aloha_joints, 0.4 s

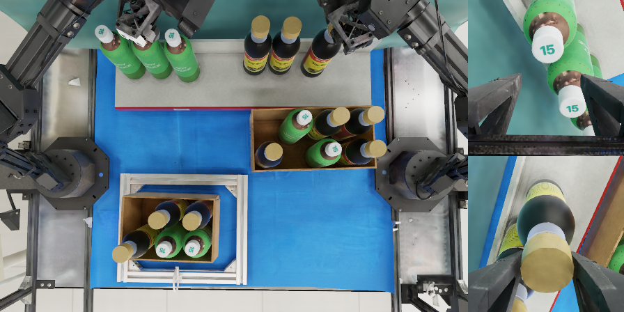R joints -42 14 -25 -8 106 116, 288 -186 294, 4 -17 -99, -94 -34 2, 35. L joints 43 16 -31 -1 105 71, 295 156 305, -1 0 -100, -89 46 1, 47. Camera 3 2 870, 6 2 -100, 0 -100 -2
[0.755, 0.280, -0.539, -0.013, 1.833, 1.238, 0.77, -0.732, 0.248, -0.432, -0.142, 1.855, 2.029, 0.57]

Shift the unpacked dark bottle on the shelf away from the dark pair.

[0.756, 0.295, -0.558, -0.013, 1.838, 1.236, 0.78, -0.733, 0.253, -0.455, -0.148, 1.862, 2.016, 0.00]
